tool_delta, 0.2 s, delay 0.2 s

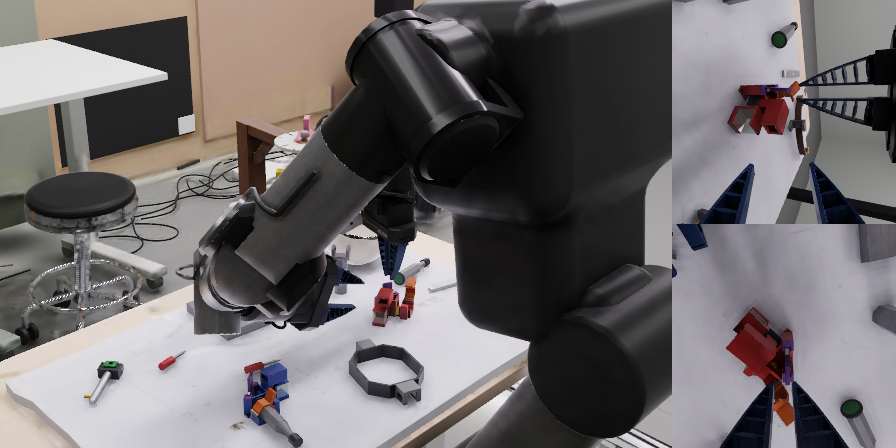R 93 690 1401, 1 100 0, -48 1 88, 13. L 29 685 1305, 68 36 64, 33 -93 17, 39. Camera 768, 0 40 92, 100 0 0

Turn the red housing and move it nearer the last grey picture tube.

R502504488499501500499 L501498495500501501499
